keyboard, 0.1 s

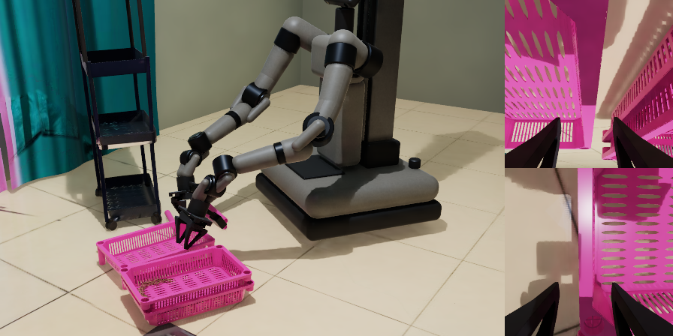R -196 793 1709, 13 94 -32, -82 -9 -57, 43. L -199 789 1533, -39 88 -28, 58 0 -81, 43. Camera 881, 0 34 94, 100 0 0

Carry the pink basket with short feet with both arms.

R> f2 L> a1 f1
